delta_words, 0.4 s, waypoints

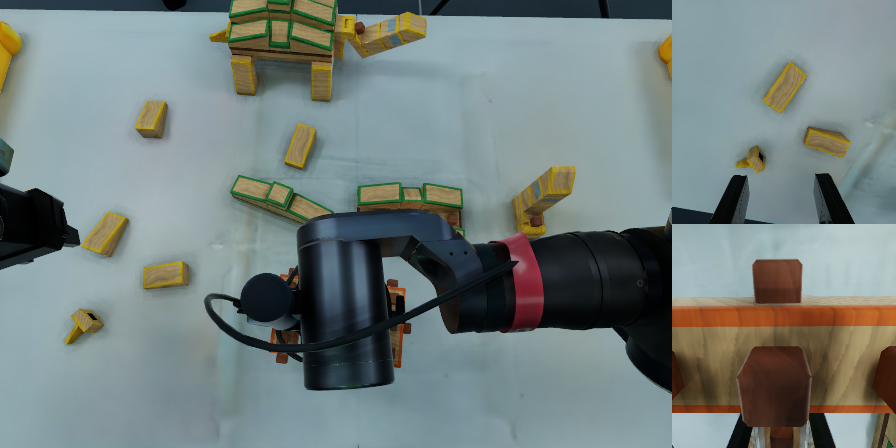R 8 556 35, 1 100 0, 12 0 99, 31. L -334 476 116, 4 100 4, 94 -5 33, 47. Camera 623, 1 96 29, 100 -1 0

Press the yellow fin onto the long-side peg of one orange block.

R left 2 up 29 away 2 tipaway 0 close 31 L left 11 down 20 near 33 tipnear 1 ccw 34 tipright 4 open 1
